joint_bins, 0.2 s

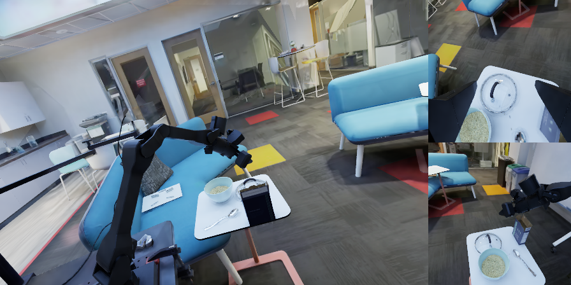R joints 37 130 99 -13 9 28, 492 346 238, 65 31 -69, 20 -95 -24, 86. Camera 256 -441 623, 16 93 -33, 92 -26 -29

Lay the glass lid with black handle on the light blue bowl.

129 131 132 126 129 130 255
